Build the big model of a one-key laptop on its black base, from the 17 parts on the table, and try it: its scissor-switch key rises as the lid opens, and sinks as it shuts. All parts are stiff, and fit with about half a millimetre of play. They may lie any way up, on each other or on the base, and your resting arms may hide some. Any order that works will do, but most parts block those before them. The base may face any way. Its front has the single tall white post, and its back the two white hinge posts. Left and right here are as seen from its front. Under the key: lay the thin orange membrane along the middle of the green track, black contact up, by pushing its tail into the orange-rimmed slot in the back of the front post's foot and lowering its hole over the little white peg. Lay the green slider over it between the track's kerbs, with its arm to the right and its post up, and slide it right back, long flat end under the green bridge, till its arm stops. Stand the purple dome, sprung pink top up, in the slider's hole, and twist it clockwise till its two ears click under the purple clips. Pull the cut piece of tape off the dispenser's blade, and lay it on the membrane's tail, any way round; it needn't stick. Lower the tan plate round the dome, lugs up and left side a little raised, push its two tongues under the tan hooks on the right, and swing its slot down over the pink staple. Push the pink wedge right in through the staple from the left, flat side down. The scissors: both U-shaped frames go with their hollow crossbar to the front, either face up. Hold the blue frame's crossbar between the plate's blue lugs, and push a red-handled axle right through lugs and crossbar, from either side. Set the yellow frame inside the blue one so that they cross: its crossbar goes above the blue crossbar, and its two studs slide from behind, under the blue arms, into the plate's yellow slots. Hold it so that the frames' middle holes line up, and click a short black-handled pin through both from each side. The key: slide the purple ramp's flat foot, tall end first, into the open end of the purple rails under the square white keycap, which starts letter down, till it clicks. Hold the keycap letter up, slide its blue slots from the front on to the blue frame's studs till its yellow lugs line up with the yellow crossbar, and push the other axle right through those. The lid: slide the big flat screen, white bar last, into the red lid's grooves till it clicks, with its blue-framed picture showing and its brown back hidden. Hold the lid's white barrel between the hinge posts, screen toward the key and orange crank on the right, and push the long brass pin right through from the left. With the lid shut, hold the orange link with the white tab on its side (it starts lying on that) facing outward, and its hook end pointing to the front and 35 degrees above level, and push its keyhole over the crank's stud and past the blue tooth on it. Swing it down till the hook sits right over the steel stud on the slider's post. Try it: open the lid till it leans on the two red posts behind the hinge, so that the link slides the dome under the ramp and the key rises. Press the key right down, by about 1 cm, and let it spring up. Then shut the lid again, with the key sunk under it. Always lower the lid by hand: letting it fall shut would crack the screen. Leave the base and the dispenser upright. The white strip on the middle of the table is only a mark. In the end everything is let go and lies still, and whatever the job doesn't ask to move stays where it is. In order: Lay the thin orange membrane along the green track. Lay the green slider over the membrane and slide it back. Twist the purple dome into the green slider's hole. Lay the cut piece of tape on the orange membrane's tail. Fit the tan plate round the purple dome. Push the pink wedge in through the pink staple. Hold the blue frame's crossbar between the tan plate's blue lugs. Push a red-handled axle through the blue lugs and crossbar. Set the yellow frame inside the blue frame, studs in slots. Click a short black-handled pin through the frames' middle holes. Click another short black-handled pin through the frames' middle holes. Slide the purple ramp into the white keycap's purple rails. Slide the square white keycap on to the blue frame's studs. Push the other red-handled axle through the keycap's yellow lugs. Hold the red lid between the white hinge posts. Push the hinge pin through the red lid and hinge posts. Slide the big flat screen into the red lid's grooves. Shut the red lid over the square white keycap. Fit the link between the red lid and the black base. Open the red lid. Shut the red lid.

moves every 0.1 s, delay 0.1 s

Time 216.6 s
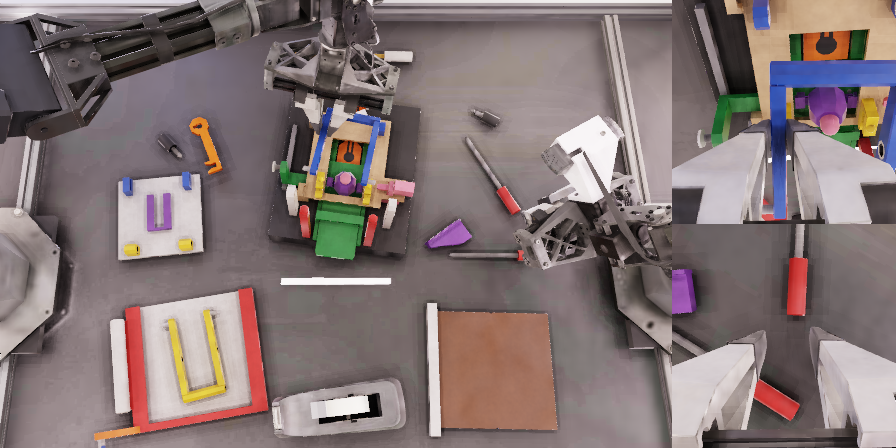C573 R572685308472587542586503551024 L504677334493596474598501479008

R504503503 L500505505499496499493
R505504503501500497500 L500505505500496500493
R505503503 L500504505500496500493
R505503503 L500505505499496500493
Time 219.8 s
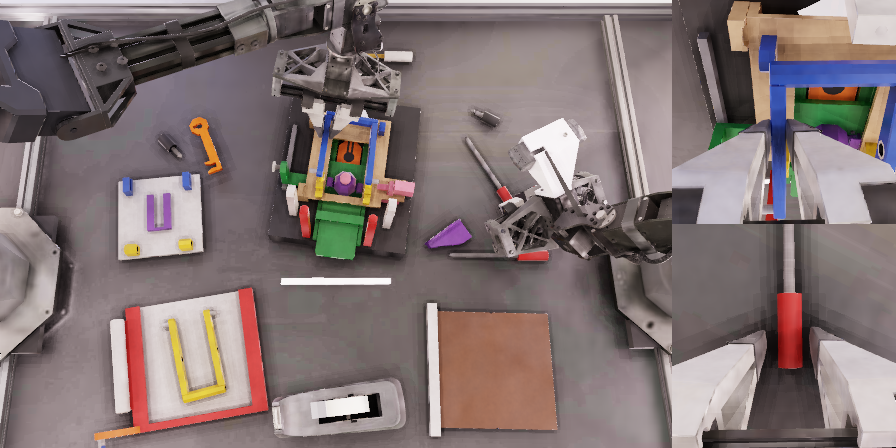C573 R569699315477587544589501546024 L504683336488596474599508485008

R501507505 L502495501
R501504504 L501496501
R501501503 L500497501500500499493
R500500502 L499497500
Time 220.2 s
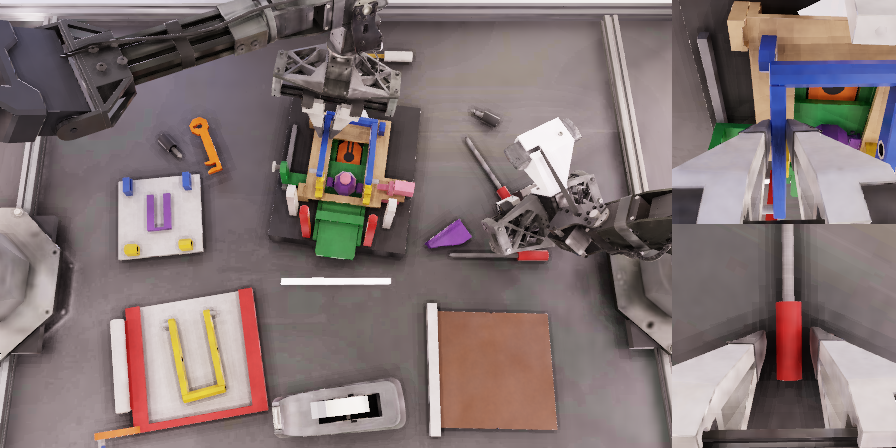C573 R568700316477587544589500546024 L504683336488596474599508485008

R501500500500501500500 L500497501
L500497499
L500497500
R502501500 L500497500
L500498500
L500497500
L500498500
L500497500
L500497499
L500497500
L500497501
L500497500
L499497500
L500497500
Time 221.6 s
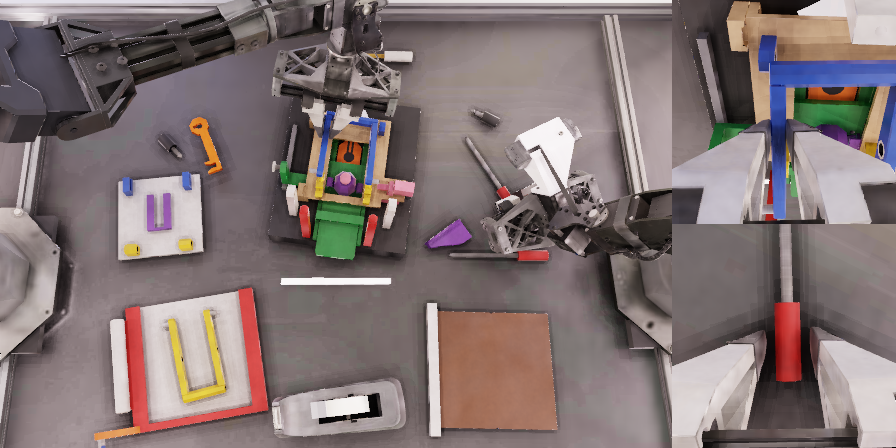C573 R569700316477587544589500545024 L504683336488596474599508485008

L500497500
L500497500
R501500501500500500476 L503497500500499499493
R501500502500500500476 L506495500500498498493
R501501502500500500488 L503496501499499497493
R501501502501500500488 L502496501499500496493
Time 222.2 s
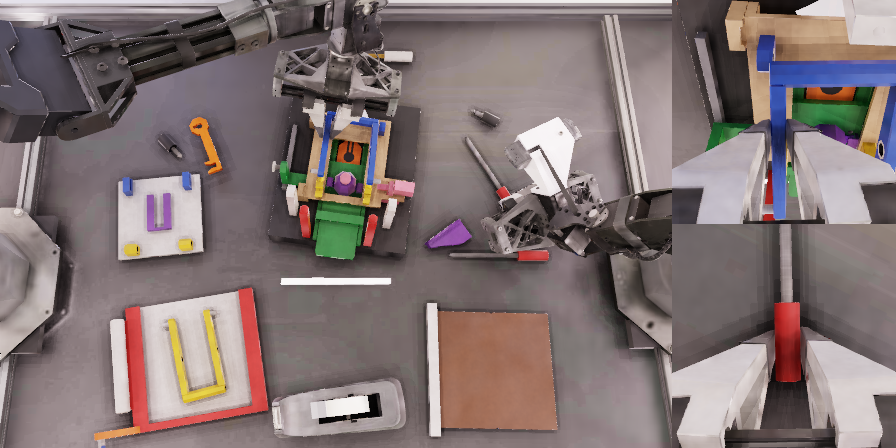C573 R568700316477587544589501546012 L504683335489596473599507486008

R501500502500500500489 L500498502499500495493
R502500502 L499498503500500494493
R502501500 L499496503500499493493
R501500500 L499493504500499493493
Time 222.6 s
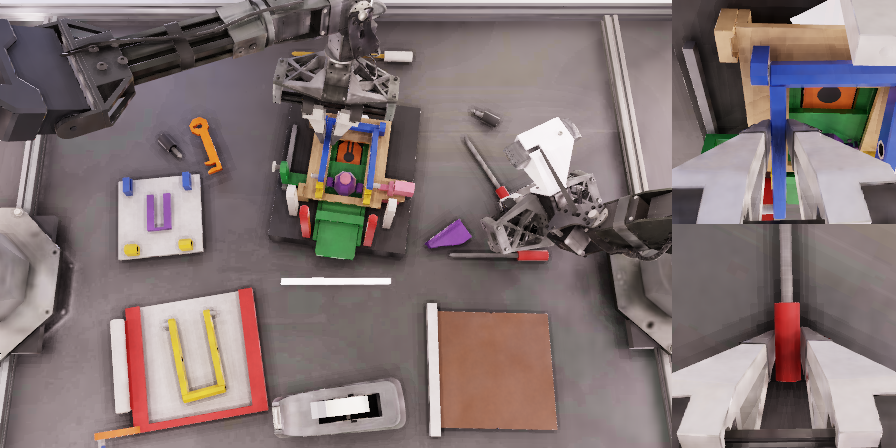C573 R568700316477587544589501546012 L504687335492595471599503485008

L499492504500499494493
L499493505501499494493
L499492504501499496493
L500491504501499497493
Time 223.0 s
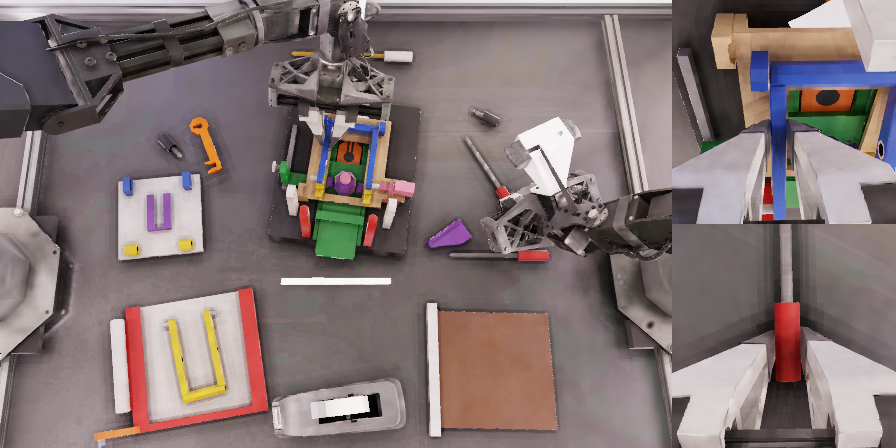C573 R568700316477587544589501545012 L504688335497596471599499486008

L499493504
L501495502501500499493
L500494503
L500494503
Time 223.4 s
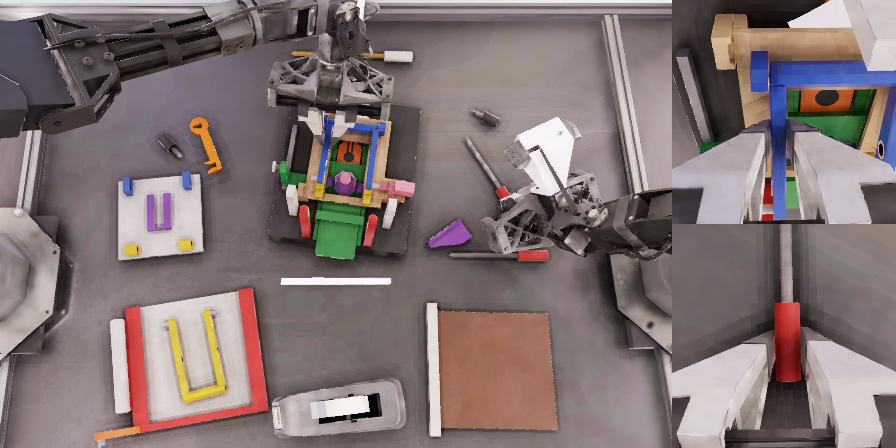C573 R568700316477587544589500546012 L504688335497596471599499486008

L500495502
L500495503
L500494503
L501494502
L500494503
L500495503
L500495502
L500495502
L500495503
L500494502
L500494503
L500494503
L500494503
R501492500 L500494502
R499482500 L500495503
R495474504 L500494503
R493470507500500502490 L500494502
R491474509500494503490 L500495503
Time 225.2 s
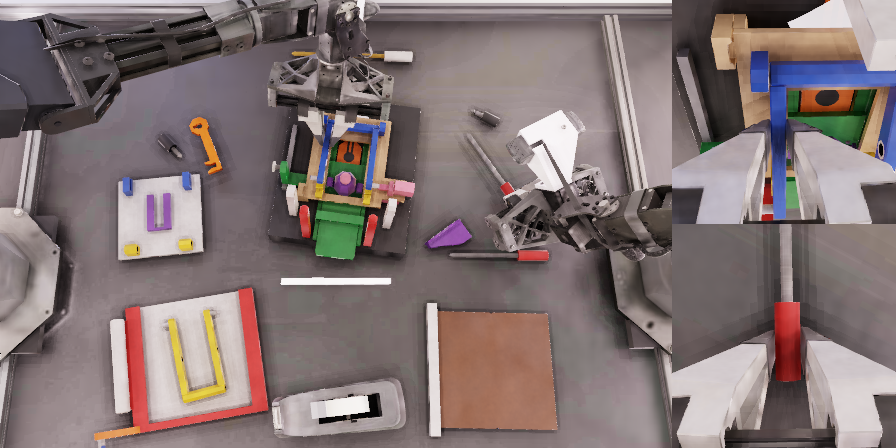C573 R568694316477587544588499548012 L504688335497596471599499486008

R492481510500489503490 L500494503
R491485510500486503490 L500494503
R490487510500486503490 L500494503
R490488510500488503490 L500494503
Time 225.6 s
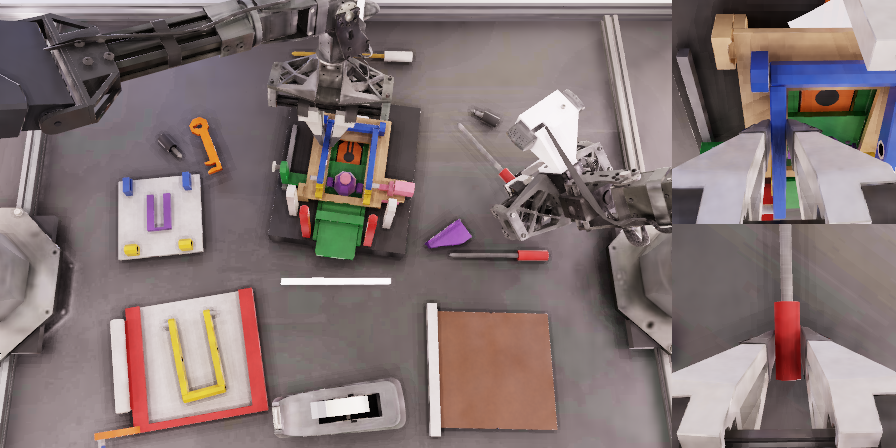C573 R567689319470587539578498563012 L504688335497596471599499486008

R490488510499489503490 L500495503
R489489510499490503490 L500495503
R490489510500491503490 L500494503
R490490509500491503490 L500495502
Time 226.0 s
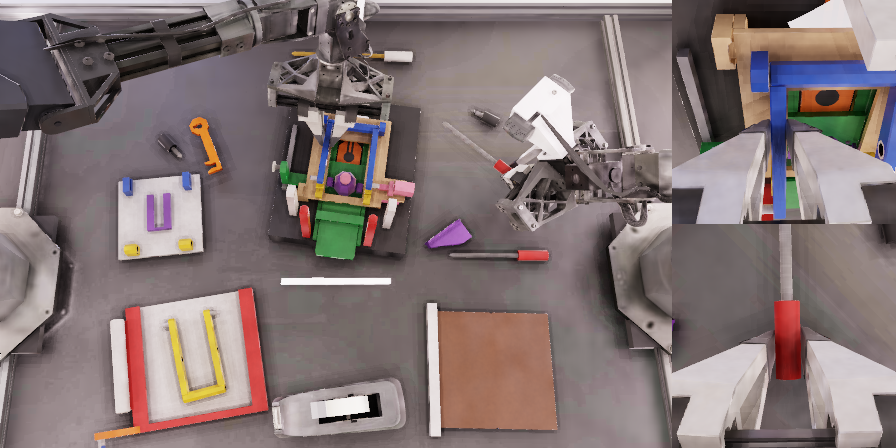C573 R566687322465588533567498574012 L504688335497596471599499486008

R490491509500491503490 L500495502
R490492509500492503490 L500494503
R490492509500493503490 L500495502
R490493510499493503490 L500495502
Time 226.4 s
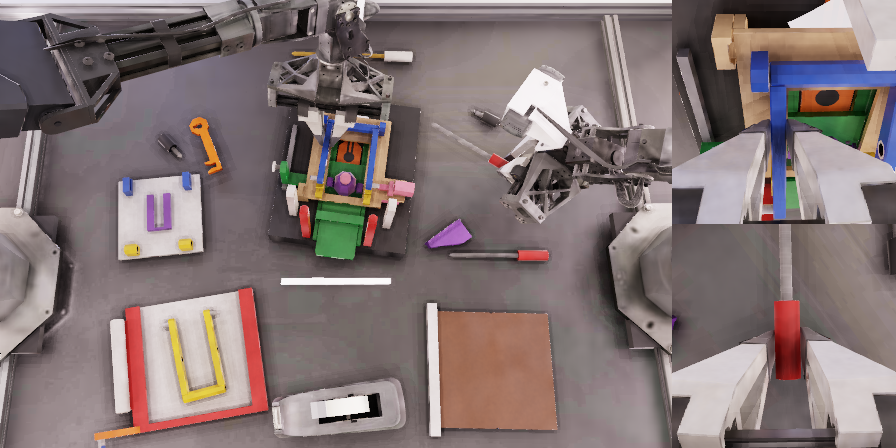C573 R564685324461588528556498583012 L504688335497596471599499486008

R490494511499493504490 L500494503
R491494513499494504490 L500495502
R491495512500495503490 L500495502
R491496512500494503490 L500494503
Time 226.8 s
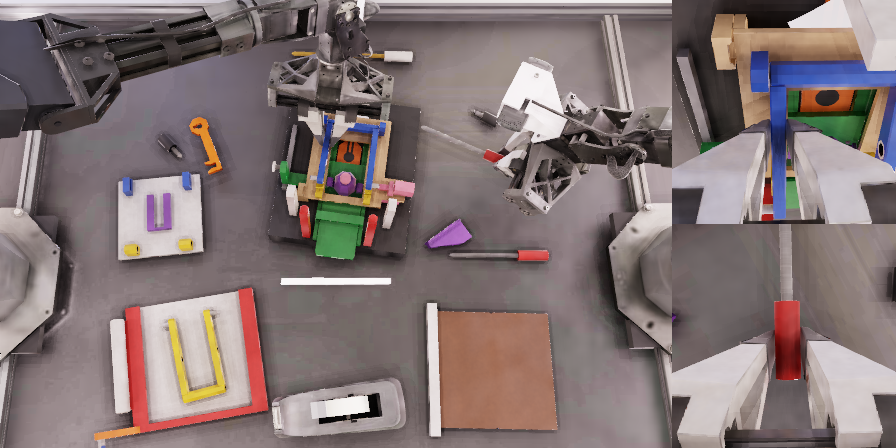C573 R563685327458588523546499589012 L504688335497596471599499486008

R491498512500493502490 L500494503
R490498515500493502490 L500494503
R491499515500493502490 L500494503
R490499515500492503490 L500494503
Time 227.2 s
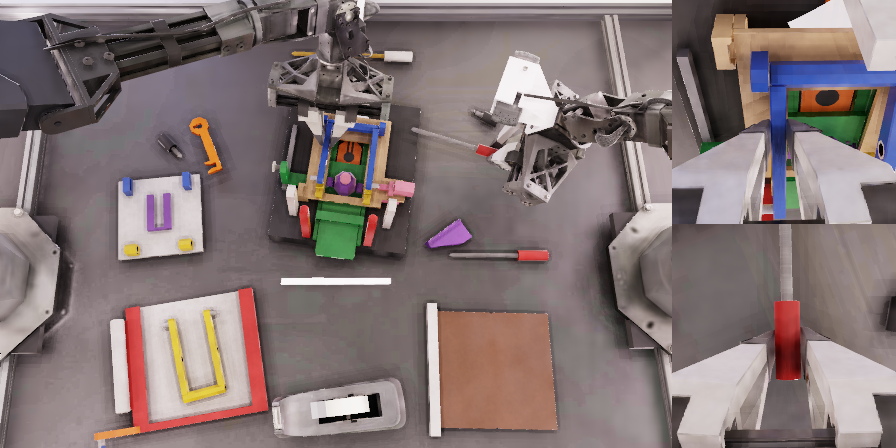C573 R561687330456588517533499594012 L504688335497596471599499486008

R491499513499492503490 L500495503
R492498512499494503490 L500494503
R492499511499495502490 L500495502
R493499511500495502490 L500495502
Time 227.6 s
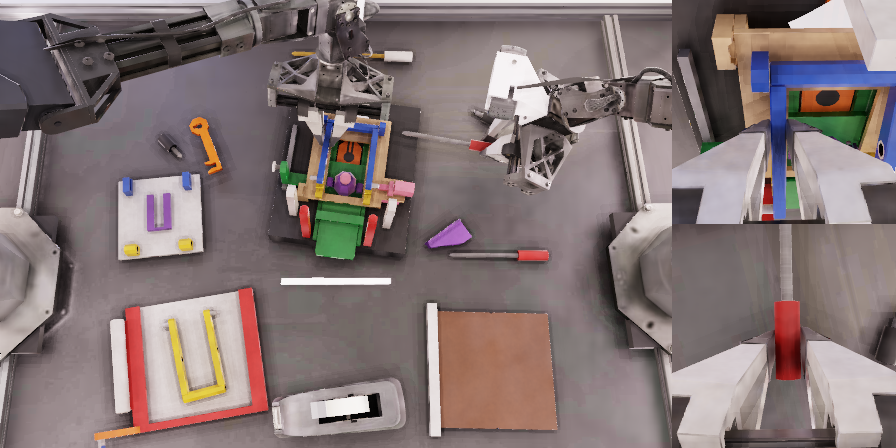C573 R559688332454588510522500598012 L504688335497596471599499486008

R493499511501494502490 L500494503
R494498510501497502490 L500495502
R495496507 L500496502
R495495505501500501490 L500495503
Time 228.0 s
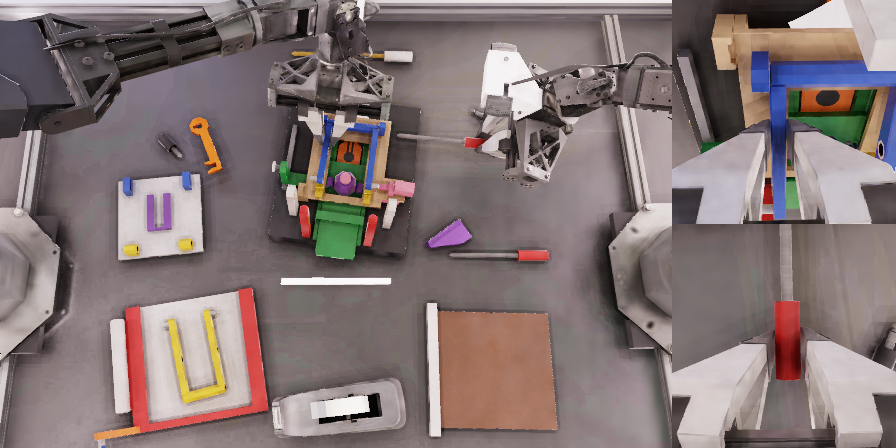C573 R558689334453588507515500599012 L504688335497596471599499486008

R496495505 L500495502
R497496504 L500495502
R497496504 L500495502
R497496504 L500495502
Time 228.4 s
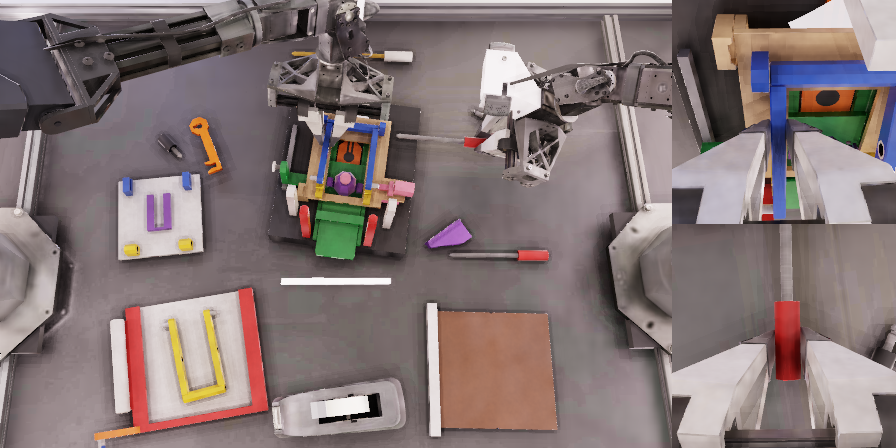C573 R558689334453588507514500599012 L504688335497596471599499486008

R496495504 L500495502
R496495504 L500495502
R496495505 L501494502
R497495504 L500496502
R497496504 L500496502
R496495504 L501495502
R497495504 L501495501
R497495504 L500495502
R496495504 L500496502
R495497503501502504490 L500496502500500498493
R494499502501503506490 L498495501499500497493
R496500502501503504490 L498496501
R499500500500503502490 L498496501
L498496501
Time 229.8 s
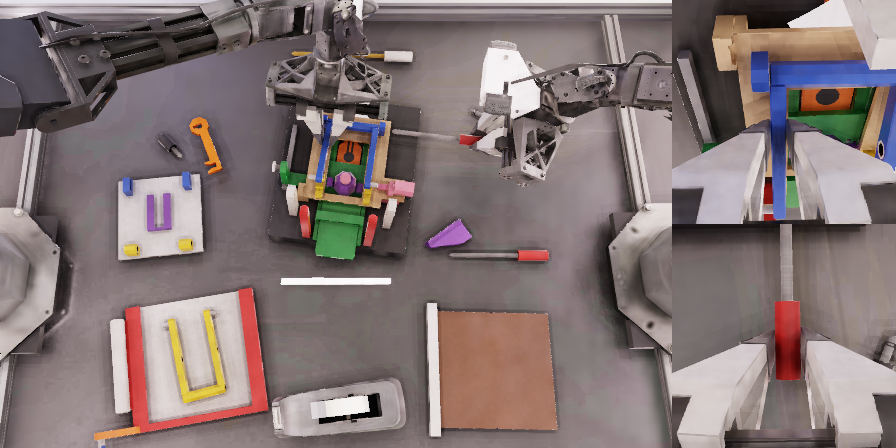C573 R556689335450586509516499599012 L504687335499596470599497485008

L498496501
R500499501 L500497501
R499497502 L501497501
R499497502 L501497501
R499497502 L500497502
R499497502 L500497501
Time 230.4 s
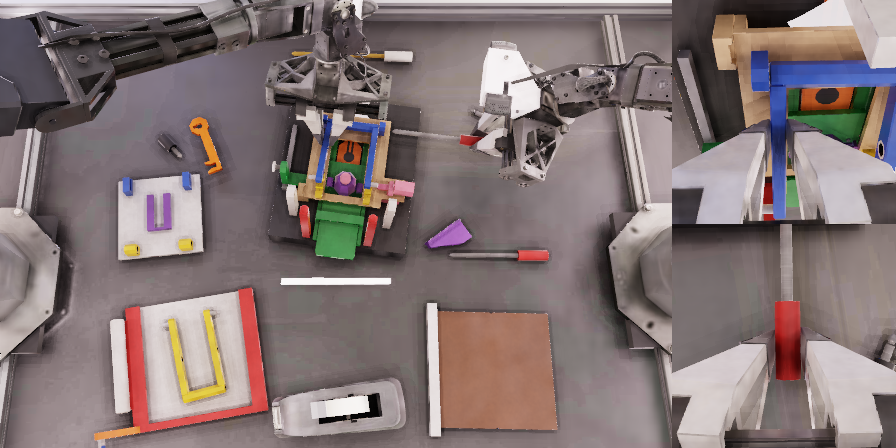C573 R557689335450586508516500599012 L504687335499596470599496485008

R499498502 L501498502
R498497502 L501497502
R499497503 L500497501
R499497503 L500497501
R499498502 L500497501
R498497502 L500497501
R498497503 L500497501
R499497503 L500498502
R499497502 L500497501
R498497503 L501497501
R499497502 L500498502
R496495503501501502490 L500498503501499501493
R494493503502501503490 L501497503
R492491504502501503490 L502497504502499501493
R493492503502501503490 L502499503
R493493503502500503490 L501500502
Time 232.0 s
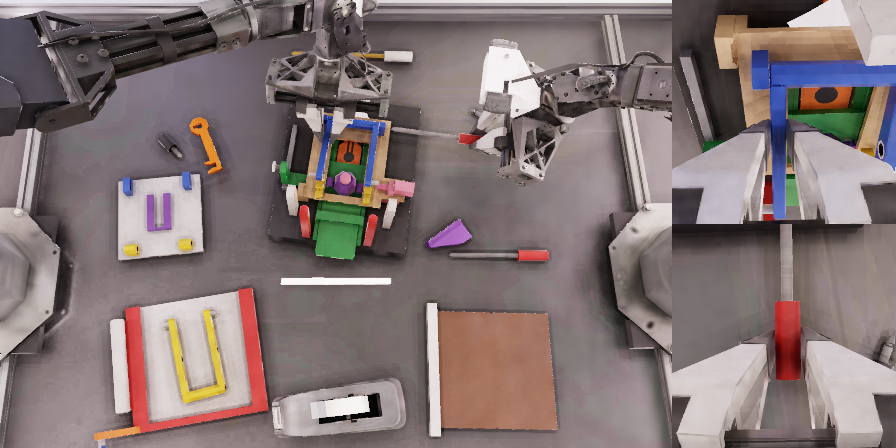C573 R556688335449586509517500599013 L504686336499596472599497486008

R494493504502501502490 L501502501
R496494503 L501502500
R496494502 L501502500
R497496503 L501502499
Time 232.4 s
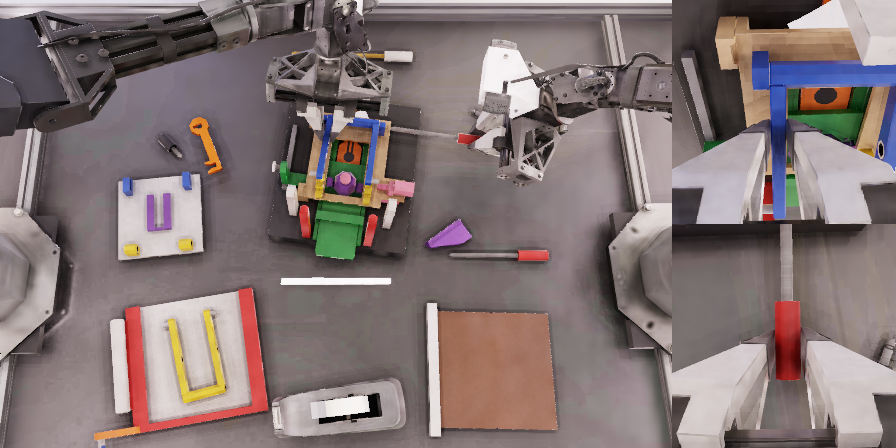C573 R556688335449585510517499599013 L504686336499596472599497485008

R499498502501500501490 L500502499499500500493
R500500501 L499502498
L500502498
L499503499
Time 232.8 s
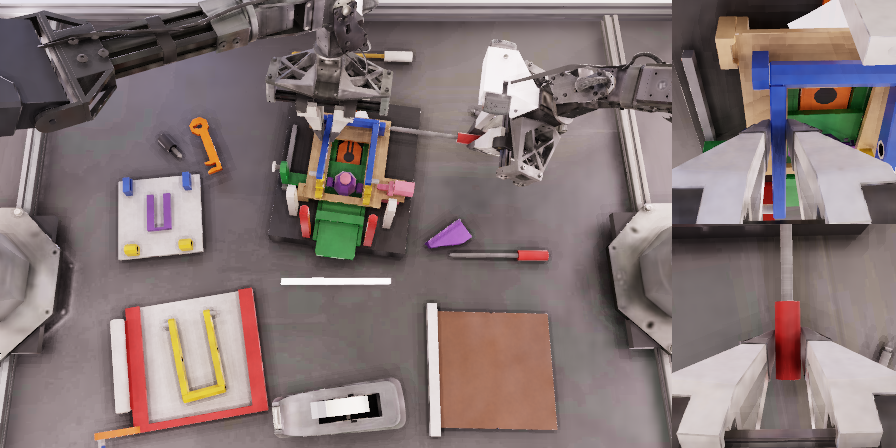C573 R555688335448585510517499599013 L504686336499596472599497486008

L499503499
hold
L499502499
L499502499
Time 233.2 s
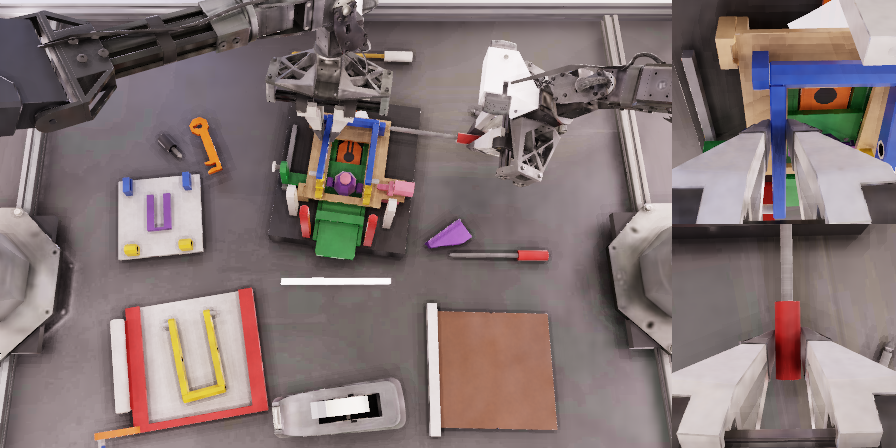C573 R555688335448585510517499599013 L504686336499596471599497486008

L499503499
L499502499
L499502499
L499502498
L499502499
L499502499
hold
hold
L499502499
L499502499
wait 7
R497498501500499499490
R494497501
R492498502
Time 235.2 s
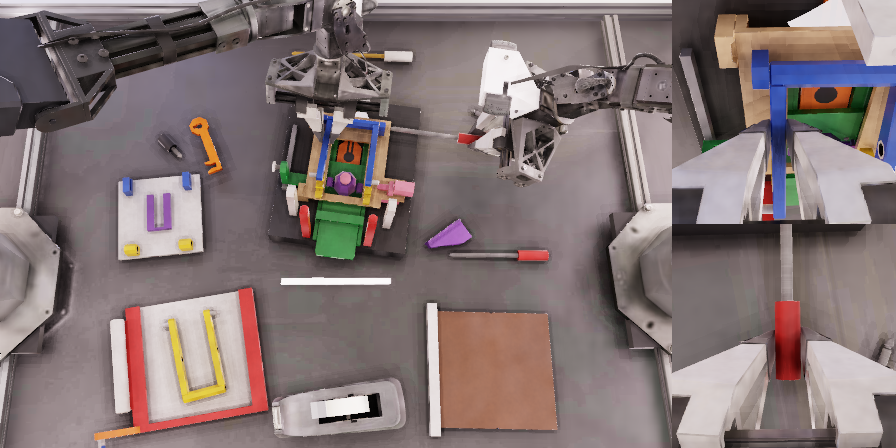C573 R556689335450586510517499599013 L504686335499596471599497486008

R490497504
R490497503
R489497502
R488497502
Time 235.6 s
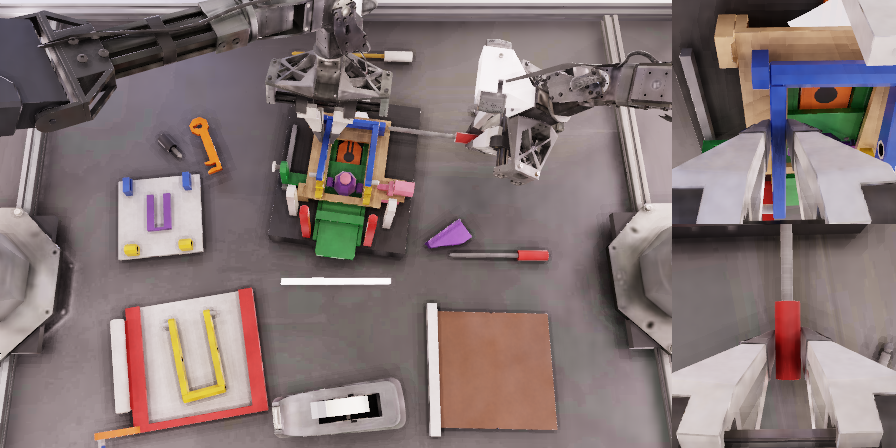C573 R555689336450586509517499599013 L504686335499596471599497486008

R487496502
R487496503
R486495503
R487495502
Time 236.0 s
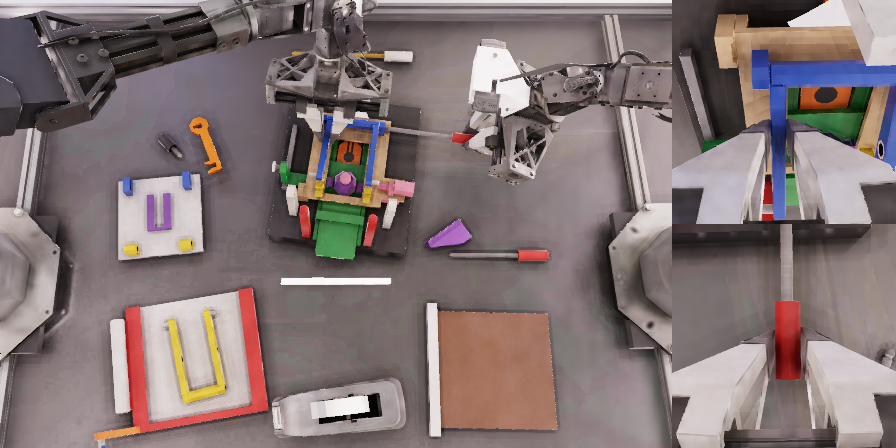C573 R554690336451587509517499599013 L504686335499596471599497486008

R487495501502499502490
R489495500502499502490
R491496499
R490495499
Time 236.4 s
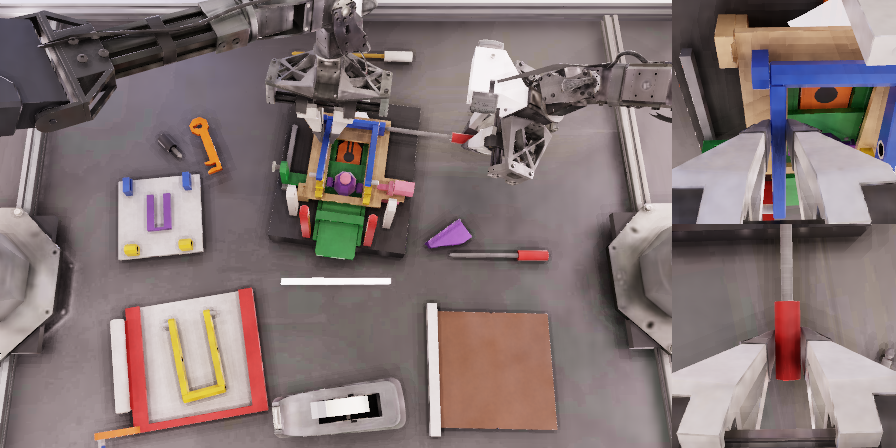C573 R554690336451587509517499599013 L504686335499596471599497486008

R490495499
R490495499
R491495500
R490495499
R490495499
R491495499
R490495499
R490495499
R491494499
R490494499
R490495499
R490495499
R490495499
R490495499
R490495499
R490495499
R490495499
R490495499
R490495499
R494494499499500503490
R498492499499500504490
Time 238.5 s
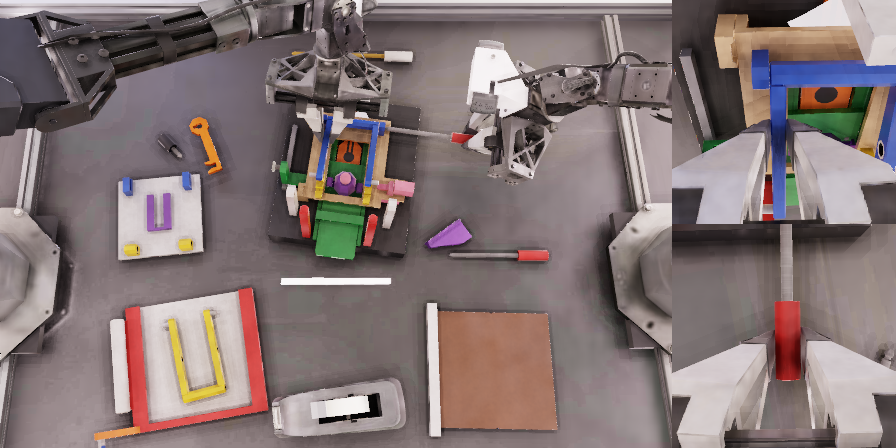C573 R554690336451587509517499599013 L504686335499596471599497486008

R503494498498500503490
R506495497498500502490
R508499496
R506500498498500500490
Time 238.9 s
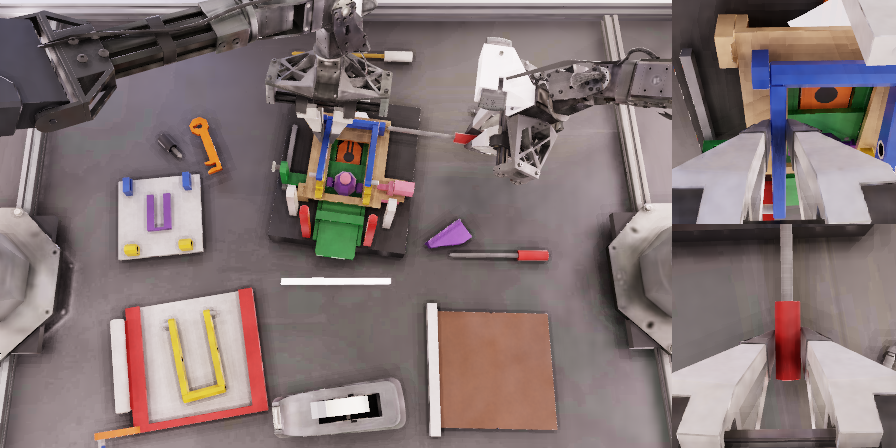C573 R555689335449586507517502599013 L504686335499596471599497486008

R503499500494500501490
R501498502490499502490
R501498503485500503490
R499497504482501504490
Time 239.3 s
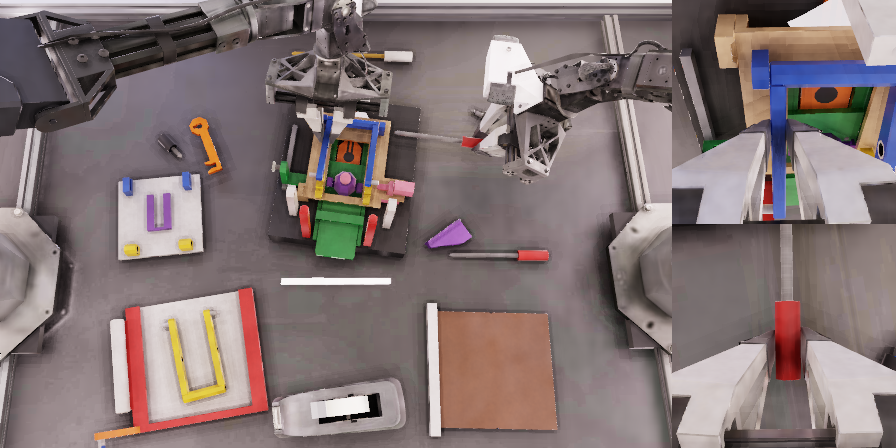C573 R557689334448585497516513598013 L504686335499596471599497486008

R498497503483500504490
R498496502484500504490
R497496502491499503490
R496497502496499502490
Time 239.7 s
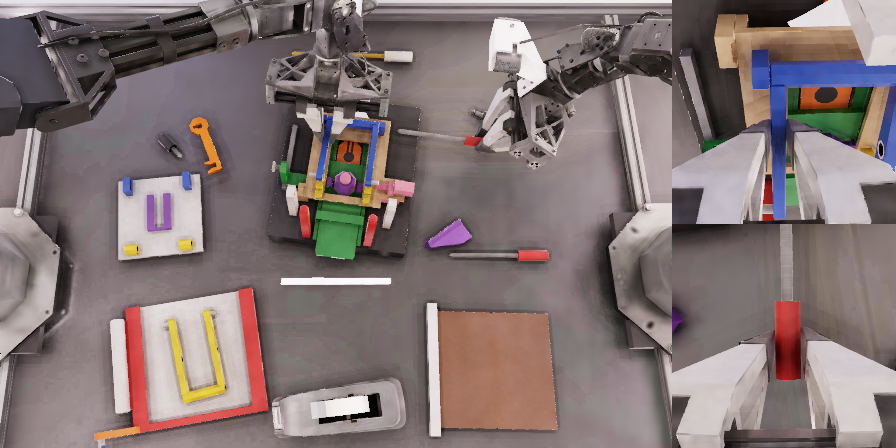C573 R558689334445581482516532593013 L504686335499596471599497486008

R496497501
R497497500500499500490
R497498500
R496498501
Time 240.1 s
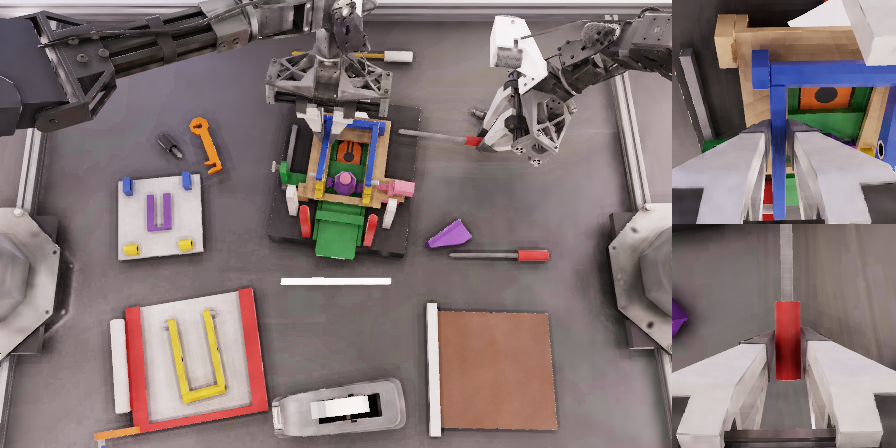C573 R559689334445582481516533593013 L504686335499596471599497486008

R496497501
R496497501
R496497500
R495497501
R495497501
R496497501
R496497500
R496496501
R495497501
R495497501
R496497501
R495497501
R491496501
R488496503501500502490
R486496503
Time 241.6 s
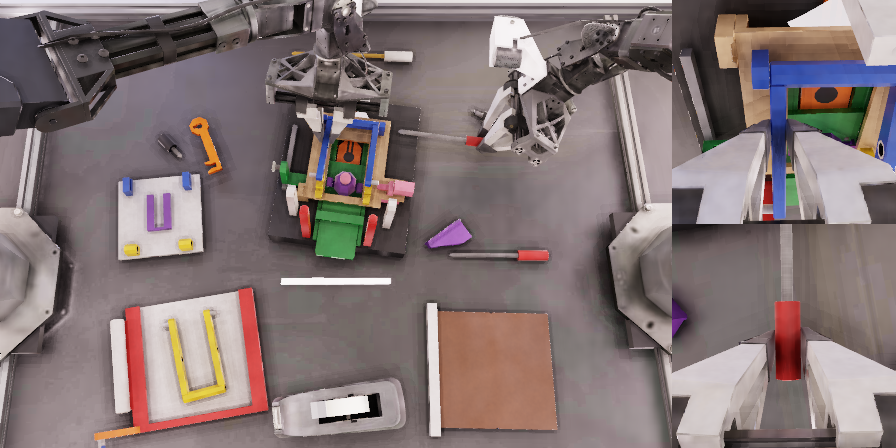C573 R558689334445582481516533593013 L504686335499596471599497486008

R489497502
R490497503
R489497503
R490498502
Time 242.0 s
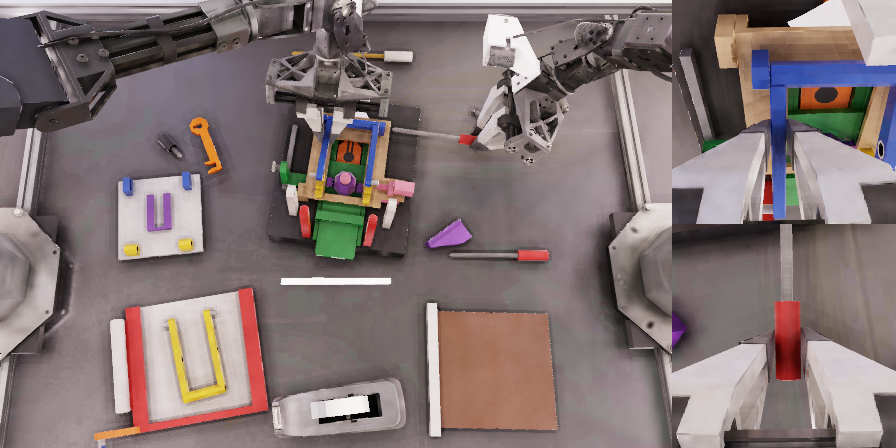C573 R556689335445581481516532593013 L504686335499596471599497486008

R492496502
R494497500
R494496501
R497498500
R500499500500499501490
hold
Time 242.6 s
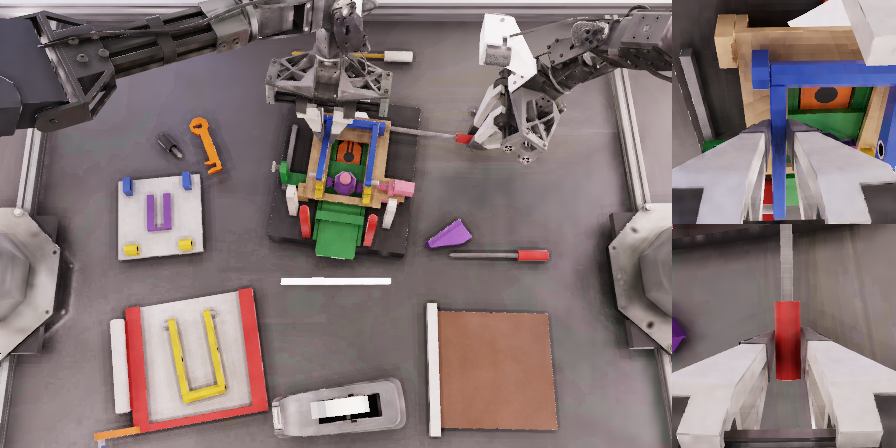C573 R555689335445581481516532593013 L504686335499596471599497486008

hold
hold
hold
hold
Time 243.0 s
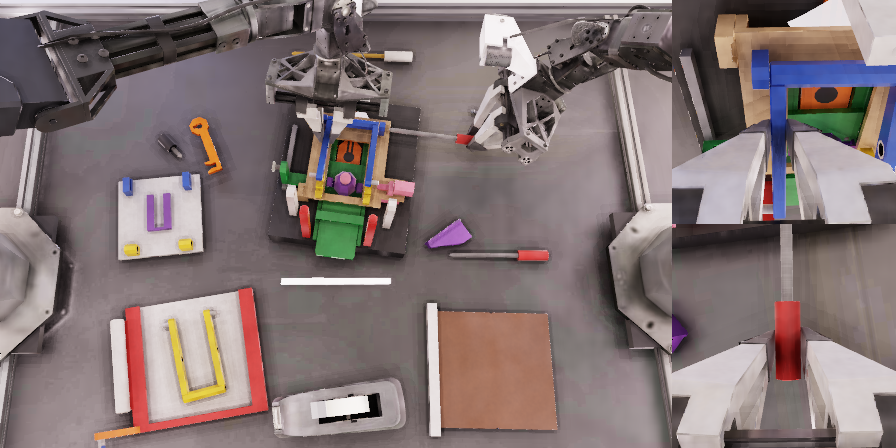C573 R555689335445581481515532593013 L504686335499596471599497486008

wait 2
R495499502
R491499503501499499490
R488498504501499500490
R487497503
R487497502501500501490
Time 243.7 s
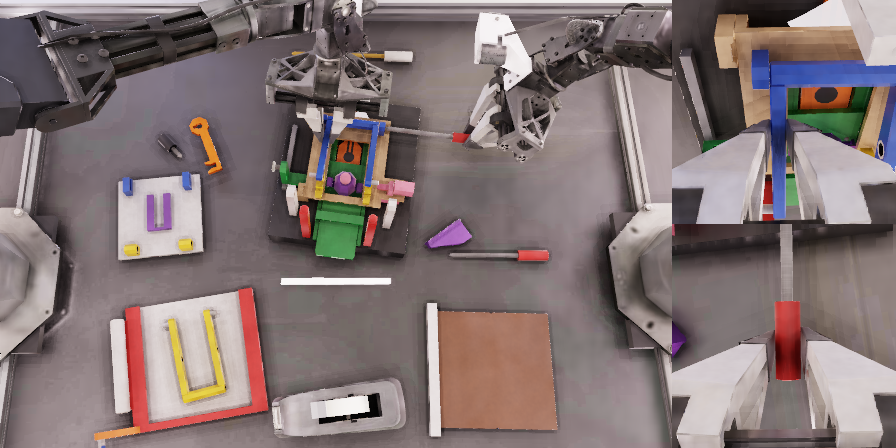C573 R553689335445581480514532594013 L504686335499596471599497486008

R487497502
R487497502
R488498502
R491498502
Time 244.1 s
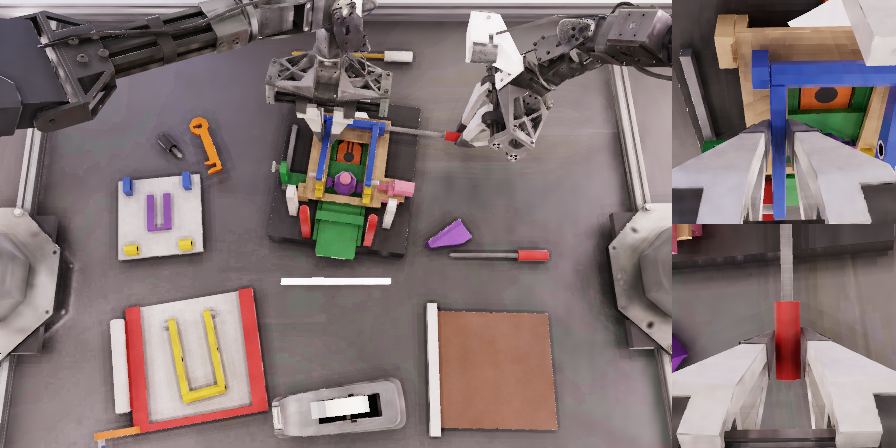C573 R551689336445581481514532594013 L504687335499596471599497486008

R493498502
R496499501
R498499500
hold
hold
R498499500
hold
R498499500
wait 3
R498499500
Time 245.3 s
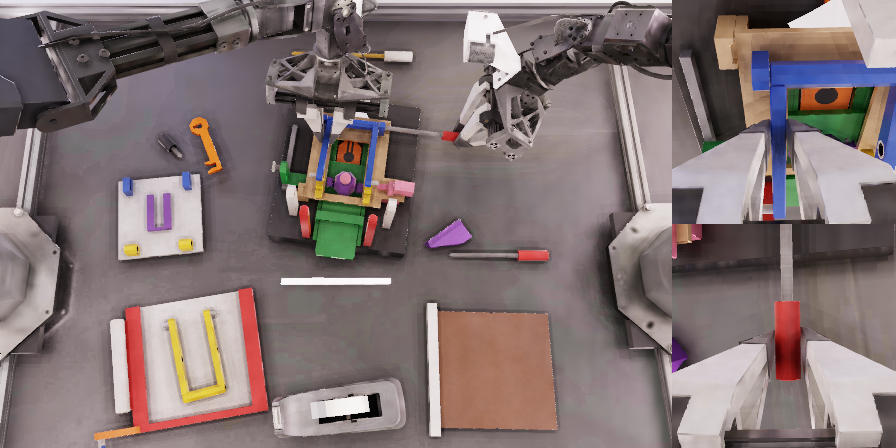C573 R550689336445581481514532594013 L504687335499596471599497486008

hold
hold
hold
R491499500
R484499501
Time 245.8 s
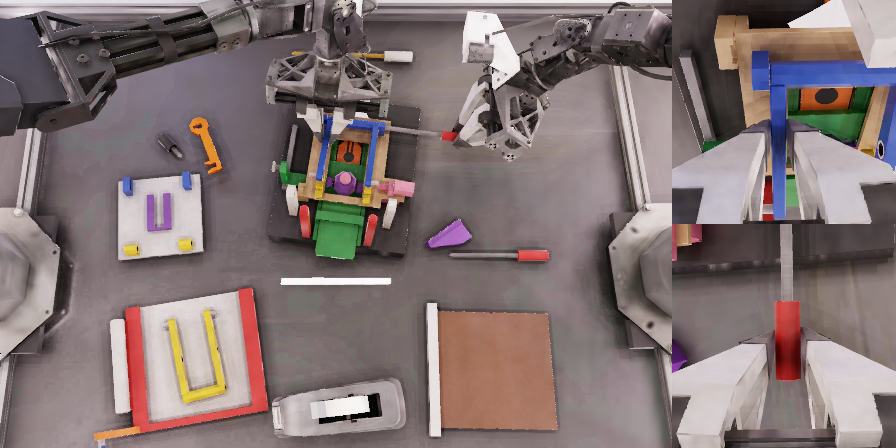C573 R550689336444581481515532594013 L504687335499596471599497486008

R478499503
R477499504
R478500503
R477500504
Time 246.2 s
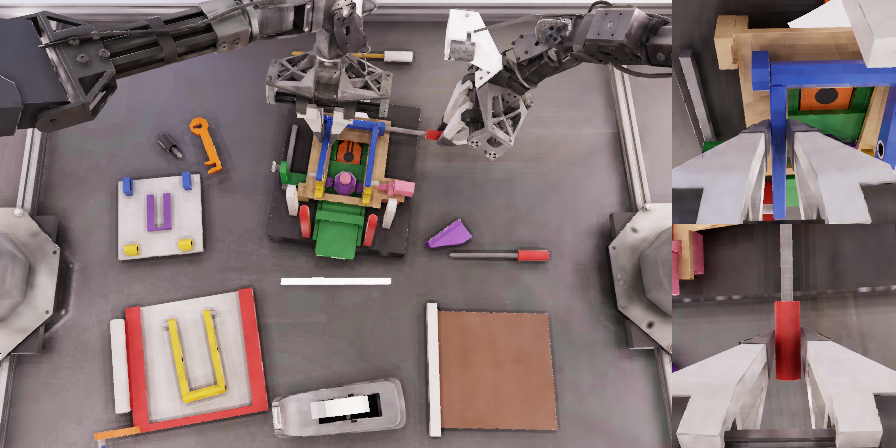C573 R544689337444581481515533593013 L504687335499596471599497486008

R475499503
R471498503
R475497502 L502500499
R500500500500500500490 L503499499
